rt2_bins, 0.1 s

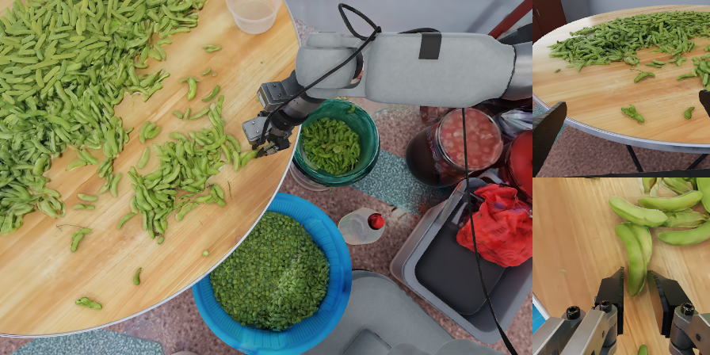R 535 -167 766, 14 38 -91, 94 -34 0, 22. L 418 351 906, 93 -21 -29, -22 -98 0, 100. Camera 356 -15 1517, 16 -16 -97, -70 -71 1

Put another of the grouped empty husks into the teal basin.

0 128 128 127 128 128 128 209 128 128 128 128 128 128 0
